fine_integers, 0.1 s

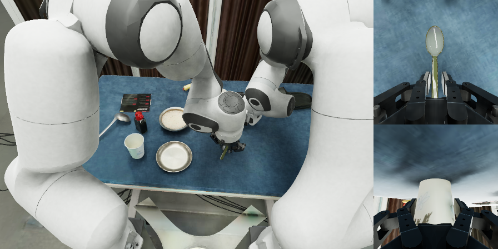R 583 -86 39, 56 66 -50, -76 64 1, 59. L 344 -109 22, 23 -11 -97, -43 -90 0, 20. Camera -149 17 746, 64 4 -77, 6 -100 0
58345,-8599,3902,-8990,19425,5251,5936,34419,-10879,2195,29829,-6742,3835,2014

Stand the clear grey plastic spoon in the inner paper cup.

58345,-8599,3903,-8995,19429,5250,5914,34339,-10595,2797,29899,-6779,3949,1332
